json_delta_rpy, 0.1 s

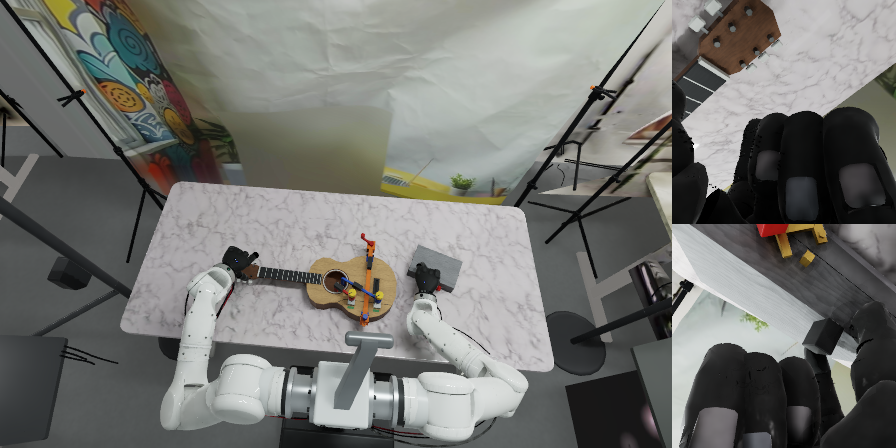R 496 -296 63, 52 16 -84, -83 32 -46, 32, tips 15 -131 210, 29 -160 196, 12 -122 113, 25 -126 115, 25 -115 98. L 426 377 175, -1 -11 -99, 100 -6 0, 56, tips -30 132 197, -20 198 201, -9 130 109, -4 126 98, 9 126 85. Camera -80 13 1416, 50 3 -87, 7 -100 0

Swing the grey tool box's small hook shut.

{"right": {"position": {"x": -0.1, "y": 0.1, "z": 1.2}, "rotation": {"roll": -0.1, "pitch": -0.1, "yaw": 0.0}, "grip": 0.39}, "left": {"grip": 0.63}}
